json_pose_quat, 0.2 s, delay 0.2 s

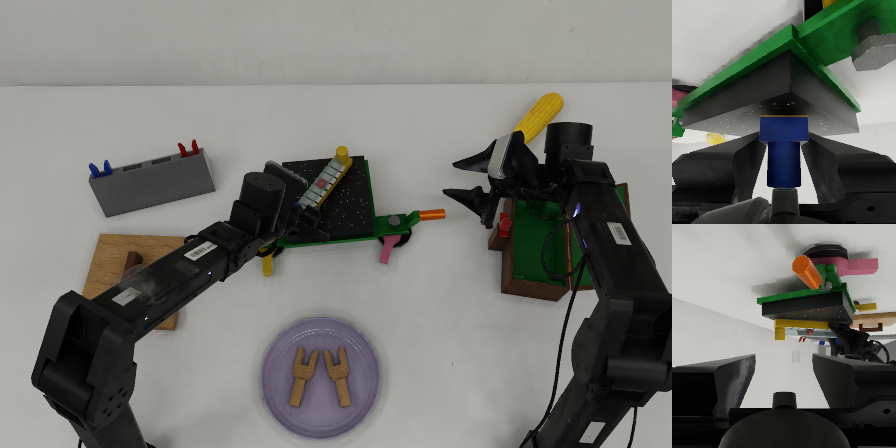R 456 -202 152, 35 83 -44, -92 38 0, 53. L 447 52 80, 64 -42 -64, 54 84 0, 32. Camera -18 -20 885, 47 2 -88, 1 -100 -2
{"right": {"position": [0.456, -0.202, 0.152], "rotation": [0.442, -0.471, 0.705, 0.294], "gripper": 0.053}, "left": {"position": [0.447, 0.052, 0.080], "rotation": [0.406, 0.254, 0.870, -0.121], "gripper": 0.032}}

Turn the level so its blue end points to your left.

{"right": {"rotation": [0.442, -0.471, 0.704, 0.293], "gripper": 0.054}, "left": {"position": [0.458, 0.056, 0.091], "rotation": [0.379, 0.454, 0.776, -0.219], "gripper": 0.000}}
